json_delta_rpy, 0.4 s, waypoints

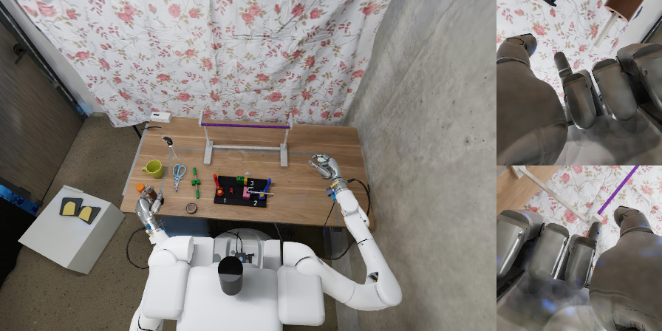R 488 -316 349, 42 86 -28, -82 49 30, 22, tips -59 -145 235, -56 -174 235, -29 -143 139, -8 -144 135, 11 -149 126. L 346 438 232, 93 -21 -31, 27 95 14, 24, tips -63 150 220, -63 185 222, -33 154 124, -12 156 120, 8 162 113. Camera -193 -43 1420, 51 2 -86, 5 -100 0

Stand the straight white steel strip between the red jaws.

{"right": {"position": {"x": 0.2, "y": -0.1, "z": 0.1}, "grip": 0.25, "thumb": {"thumb_x": 0.1, "thumb_y": -0.1, "thumb_z": 0.0}, "index": {"index_x": 0.2, "index_y": 0.4, "index_z": -0.1}, "ring": {"ring_x": 0.0, "ring_y": -0.1, "ring_z": -0.1}}, "left": {"position": {"x": 4.8, "y": 70.9, "z": -21.1}, "rotation": {"roll": -15.2, "pitch": -14.0, "yaw": 9.9}, "grip": 0.25}}
